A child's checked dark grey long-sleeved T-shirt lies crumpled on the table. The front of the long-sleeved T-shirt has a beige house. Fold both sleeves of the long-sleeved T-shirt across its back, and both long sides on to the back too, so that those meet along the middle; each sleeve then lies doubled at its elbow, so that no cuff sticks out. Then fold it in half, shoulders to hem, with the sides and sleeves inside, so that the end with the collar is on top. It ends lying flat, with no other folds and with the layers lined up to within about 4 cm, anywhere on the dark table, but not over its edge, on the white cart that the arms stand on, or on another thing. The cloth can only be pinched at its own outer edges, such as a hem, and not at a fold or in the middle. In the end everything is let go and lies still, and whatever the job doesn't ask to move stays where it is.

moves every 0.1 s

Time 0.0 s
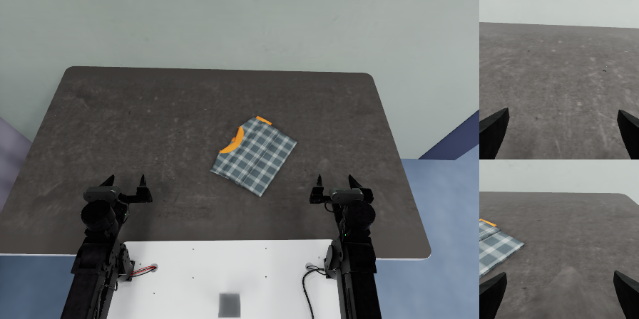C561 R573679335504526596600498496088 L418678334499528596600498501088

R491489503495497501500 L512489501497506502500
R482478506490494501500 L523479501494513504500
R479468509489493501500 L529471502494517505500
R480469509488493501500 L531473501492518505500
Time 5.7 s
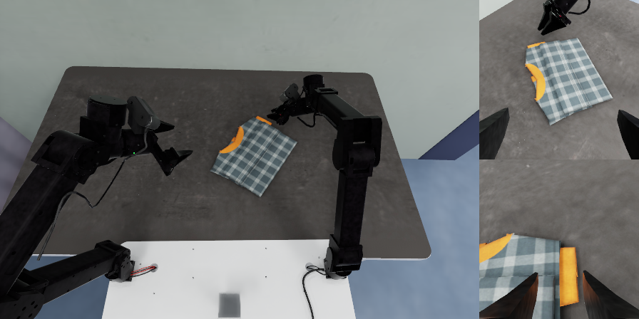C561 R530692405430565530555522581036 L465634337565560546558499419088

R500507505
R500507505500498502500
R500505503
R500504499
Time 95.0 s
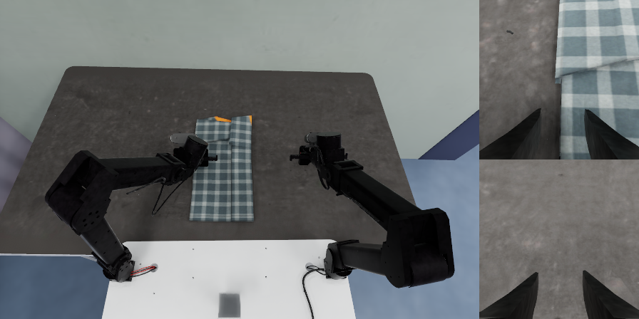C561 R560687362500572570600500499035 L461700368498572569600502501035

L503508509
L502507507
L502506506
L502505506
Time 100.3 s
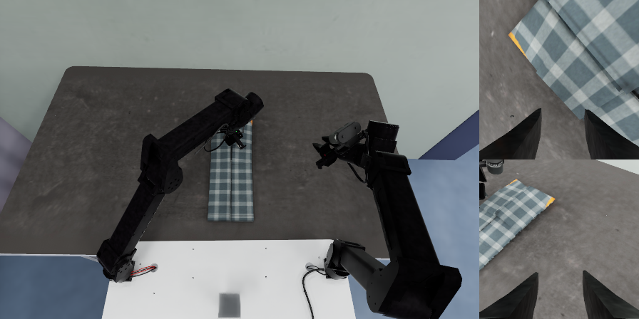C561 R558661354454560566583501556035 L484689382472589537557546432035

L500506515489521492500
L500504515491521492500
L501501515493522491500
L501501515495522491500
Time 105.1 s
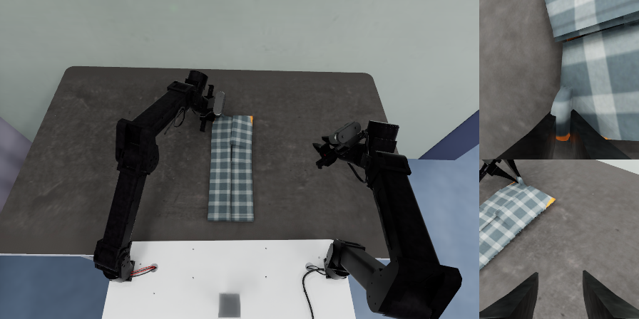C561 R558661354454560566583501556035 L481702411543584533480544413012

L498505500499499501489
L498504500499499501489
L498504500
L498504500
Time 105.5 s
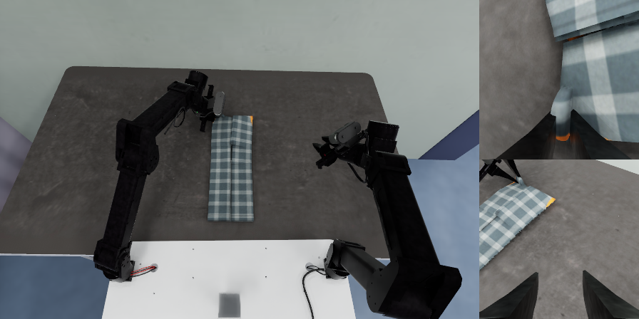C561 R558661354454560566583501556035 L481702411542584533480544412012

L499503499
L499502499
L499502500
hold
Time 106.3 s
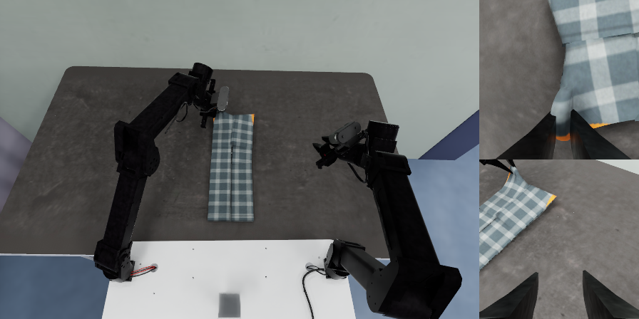C561 R558661354454560566583501556035 L481690408532588535479543412012

L501452477501496507490
L500455474500496506490
L500455470501495504490
L500456467502495503490
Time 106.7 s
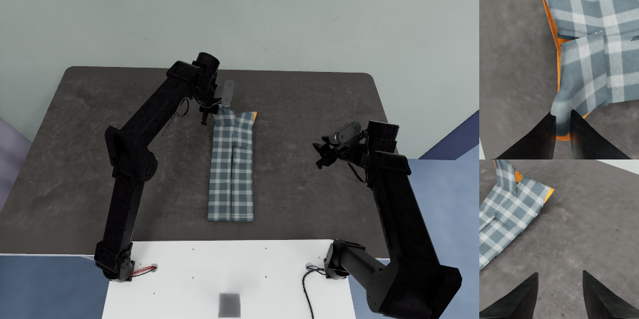C561 R558661354454560566583501556035 L482673397524590537480542412012

L500462462501495502490
L500468459501495502490
L500478460502495501490
L500483463503495500490
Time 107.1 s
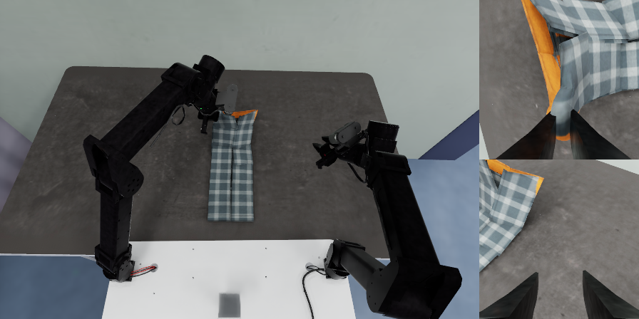C561 R558661354454560566583501556035 L482664383518590538482541411012

L500487472503495499490
L500488472505496499490
L500489468507497499490
L501488471508497498490
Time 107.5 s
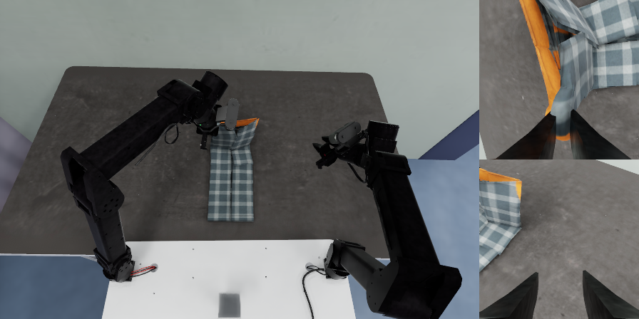C561 R558661354454560566583501556035 L482662368515589543485545412012

L501489472510497497490
L500492469511497497490
L502492472511498497490
L502496473512499497490
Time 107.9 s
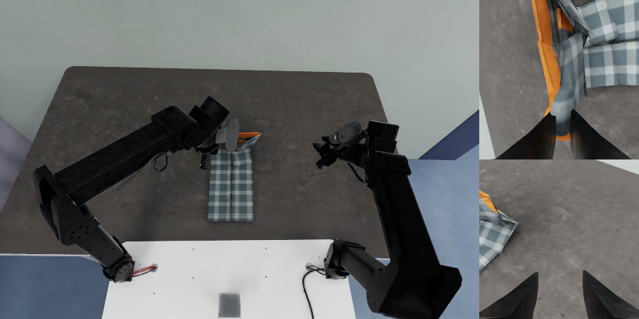C561 R558661354454560566583501556035 L481661356514584553487554417012

L500502472514499497490
L501502474513499497490
L502503476513498496490
L501507475513498495490
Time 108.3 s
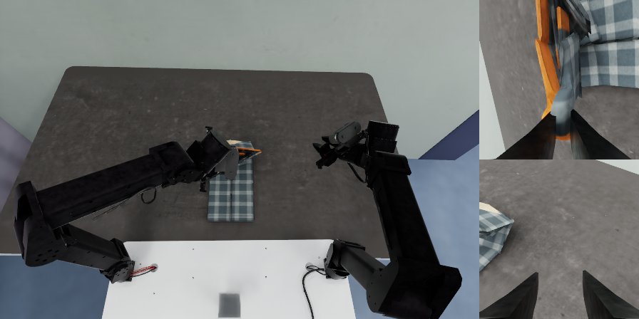C561 R558661354454560566583501556035 L481666344514576564486565425012

L501507477512499496490
L502507477511498495490
L502510475510497495490
L501510477509497495490
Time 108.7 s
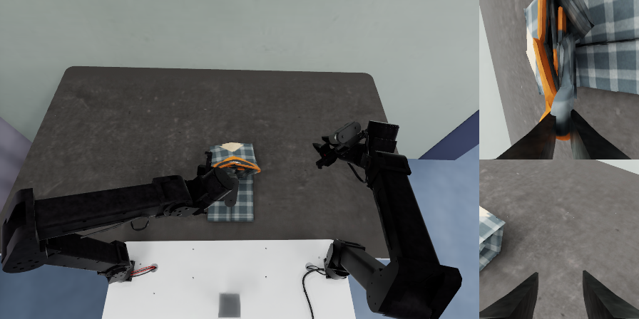C561 R558661354454560566583501556035 L481673333514568572486573433012

L500511479509497495490
L501514478510497494490
L501514480510497495490
L501515482507496494490
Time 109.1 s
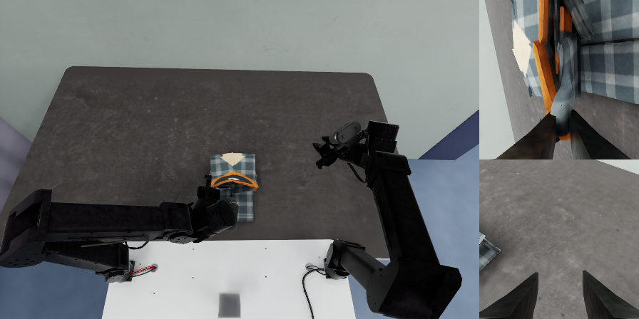C561 R558661354454560566583501556035 L481681324513561578487580441012

L501518481505496493490
L501518482503496493490
L501507492502496494525
L501498499502497495525
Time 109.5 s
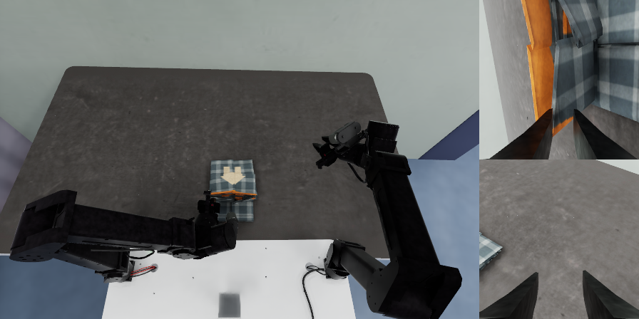C561 R558661354454560566583501556035 L481688318513558580491581442025

L501495502502498496518
L502495501502499497500
L501495501
L501495501
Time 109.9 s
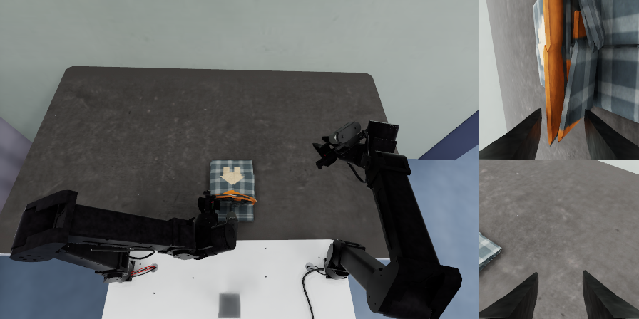C561 R558661354454560566583501556035 L481687318513557581493582443035

L501496501
L499477492
L496456482
L493445478
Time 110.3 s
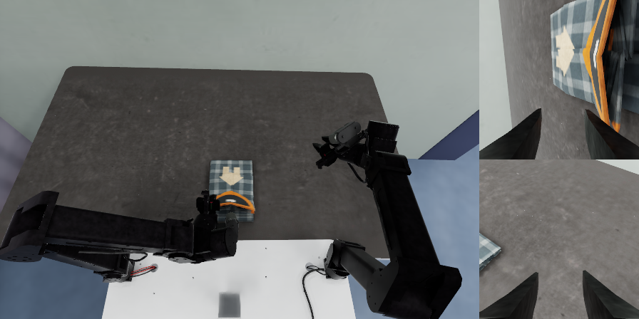C561 R558661354454560566583501556035 L482676314516556581495583444035

L489448478
L490470487500499503500
L492490496
L495500500
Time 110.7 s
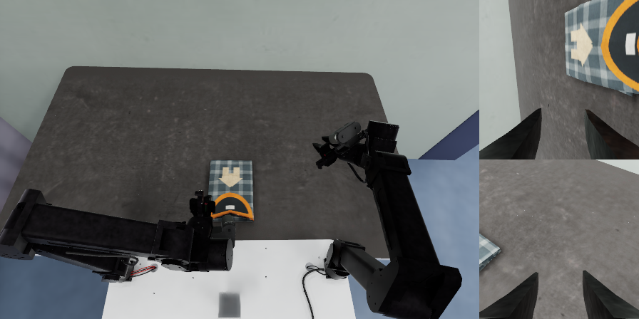C561 R558661354454560566583501556035 L480665310514556582494583444035

hold
hold
hold
hold
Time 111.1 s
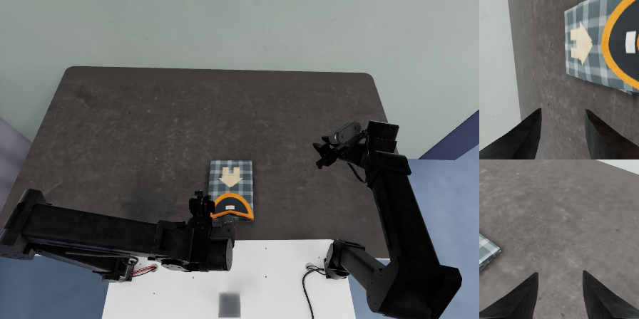C561 R558661354454560566583501556035 L480665310514556582494583444035

hold
hold
hold
hold
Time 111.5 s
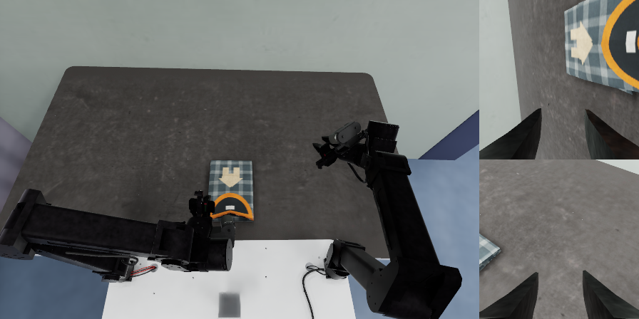C561 R558661354454560566583501556035 L480665310514556582494583444035

hold
hold
hold
hold
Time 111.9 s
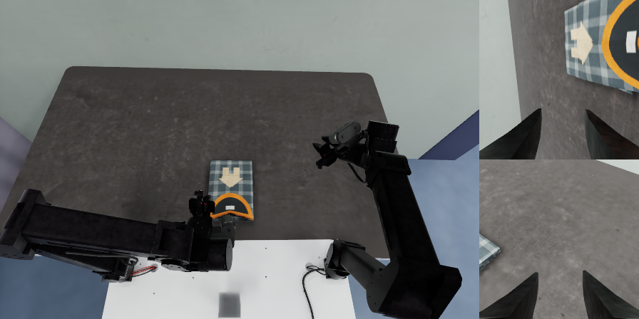C561 R558661354454560566583501556035 L480665310514556582494583444035

hold
hold
hold
hold
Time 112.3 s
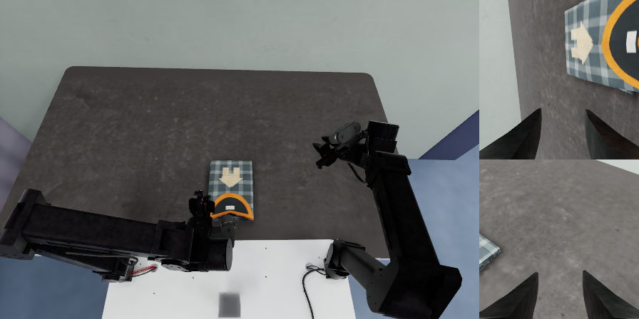C561 R558661354454560566583501556035 L480665310514556582494583444035

done
